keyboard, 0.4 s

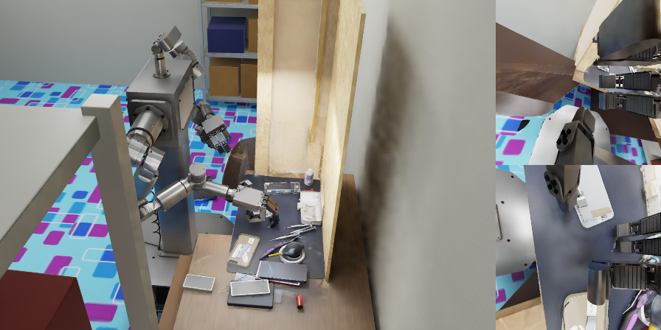R 40 1266 1488, 9 97 23, -71 -10 70, 85, tips -59 -47 147, -84 -142 146, -65 -169 144, -6 -90 64. L -126 1180 1849, 22 98 -4, 64 -17 -75, 21, tips -57 92 118, -57 116 114, -34 142 123, -11 105 31. Camera 1291, 0 56 83, 100 0 0

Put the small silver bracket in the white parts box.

R> a20 r1 s6 q5 x1 middle -1 -2 0
